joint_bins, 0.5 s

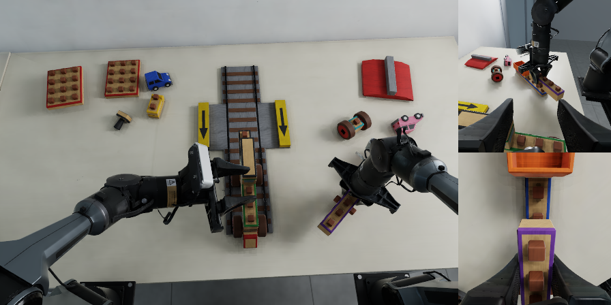R joints 11 88 -42 2 51 54, 222 -260 62, -2 0 -100, -70 -71 1, 31. L joints -27 85 -32 72 -55 -43, 203 -2 208, 15 -96 -25, -99 -15 0, 55. Camera -25 34 827, 43 -1 -90, -3 -100 0

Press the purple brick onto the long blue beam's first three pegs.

127 130 129 128 125 127 0 128 127 129 128 128 128 143
